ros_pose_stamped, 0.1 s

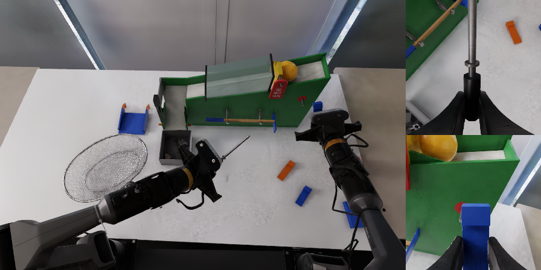R 399 -304 259, 92 0 -40, 11 -96 26, 23. L 232 0 244, 52 -50 -69, -78 -61 -14, 14. Camera 3 0 875, 46 5 -89, 6 -100 -2
right_pose: {position: {x: 0.3989, y: -0.3045, z: 0.2588}, orientation: {x: 0.827, y: 0.119, z: 0.544, w: 0.080}}
right_gripper: {position: 0.0233}
left_pose: {position: {x: 0.2322, y: 0.0004, z: 0.2438}, orientation: {x: 0.814, y: -0.428, z: 0.376, w: 0.111}}
left_gripper: {position: 0.0139}

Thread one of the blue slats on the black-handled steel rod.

right_pose: {position: {x: 0.3931, y: -0.2661, z: 0.2891}, orientation: {x: 0.768, y: 0.211, z: 0.601, w: 0.071}}
right_gripper: {position: 0.0120}
left_pose: {position: {x: 0.2220, y: -0.0127, z: 0.2486}, orientation: {x: 0.812, y: -0.407, z: 0.391, w: 0.146}}
left_gripper: {position: 0.0000}
